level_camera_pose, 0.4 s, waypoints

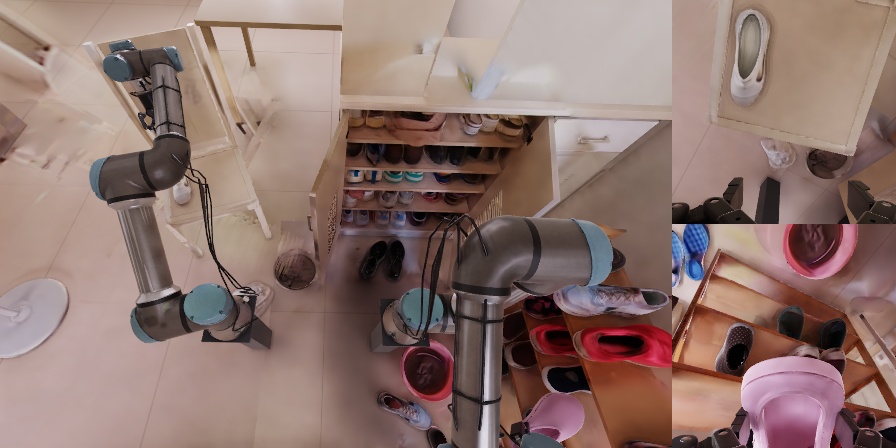R 520 894 -122, 55 74 39, -49 -10 87, 71. L -646 863 887, 19 93 -33, 86 1 50, 88. Camera 860, 2 87 48, 100 -2 0
R630723219555574539451490587071 L338716472519593467586501550088

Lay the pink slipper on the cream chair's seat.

R625703257525578558419484557031 L366688463520593468579504561088
